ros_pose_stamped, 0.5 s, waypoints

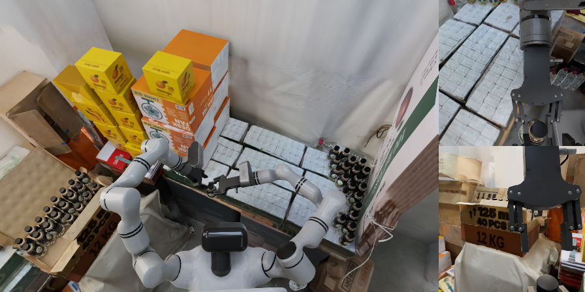R 339 31 213, 1 92 -39, 100 0 1, 34. L 338 63 277, 1 -47 -88, -100 -1 -1, 46. Camera -141 -12 1303, 54 1 -84, -3 -100 -2
right_pose: {position: {x: 0.3390, y: 0.0313, z: 0.2125}, orientation: {x: -0.590, y: -0.590, z: -0.392, w: 0.387}}
right_gripper: {position: 0.0338}
left_pose: {position: {x: 0.3378, y: 0.0626, z: 0.2768}, orientation: {x: 0.688, y: -0.685, z: 0.172, w: 0.167}}
left_gripper: {position: 0.0458}

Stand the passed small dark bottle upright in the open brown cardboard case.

right_pose: {position: {x: 0.3361, y: 0.0323, z: 0.2127}, orientation: {x: -0.588, y: -0.589, z: -0.390, w: 0.393}}
right_gripper: {position: 0.0001}
left_pose: {position: {x: 0.3346, y: 0.0399, z: 0.2413}, orientation: {x: 0.687, y: -0.686, z: 0.171, w: 0.168}}
left_gripper: {position: 0.0462}
